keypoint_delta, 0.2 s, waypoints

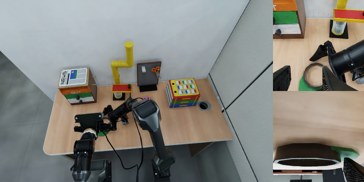R -215 897 365, -73 65 -22, 28 -1 -96, 98. L -218 724 311, -8 65 76, 99 0 10, 44. Camera 916, -2 83 55, 100 2 0

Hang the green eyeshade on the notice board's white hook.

R501501500499501504502503496 L500500500504500500496500499
